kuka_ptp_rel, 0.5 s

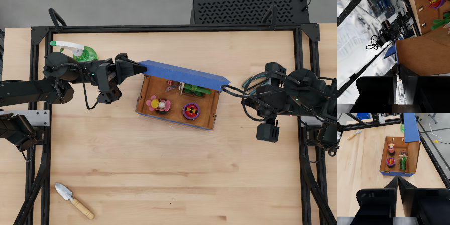R joints -23 57 46 -38 -9 -10, 85 -190 198, 11 66 -74, 99 -16 0, 0. L joints 38 95 30 72 36 115, 169 78 236, 2 -99 10, 47 -8 -88, 3. Camera -1 -3 847, 9 2 -100, 0 -100 -2

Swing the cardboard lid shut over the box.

L: PTP_REL {A1 -0.27, A2 0.05, A3 -0.28, A4 0.16, A5 -0.35, A6 0.39}
L: GRIP(14.0)
